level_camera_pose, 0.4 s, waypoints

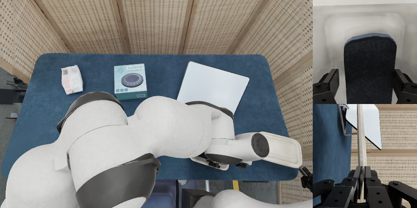R 619 749 8, -51 -2 86, 2 -100 -1, 3. L 259 816 88, -14 99 4, -31 0 -95, 60. Camera 847, 1 93 38, 100 -1 0
R655687252449498586502400499003 L565704272486599504469500405060

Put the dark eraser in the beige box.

R655687252449498586502400499000 L566690272486599504469500405060
